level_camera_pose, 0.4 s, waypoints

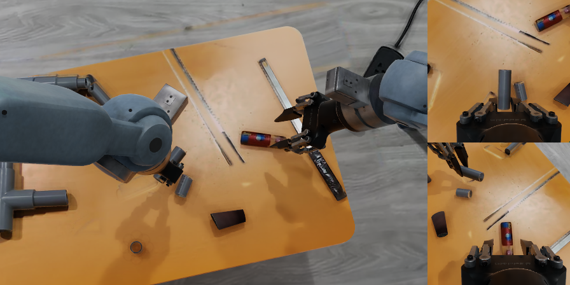R 110 1021 318, -56 83 5, 17 6 98, 47. L -87 1026 248, 5 100 6, 83 0 -56, 23. Camera 1084, 0 96 28, 100 0 0
R527755329444583505517506598047 L478757312505600506583500444023

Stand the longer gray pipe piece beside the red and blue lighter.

R521749326426567497531538587048 L476743310506600506570500429000
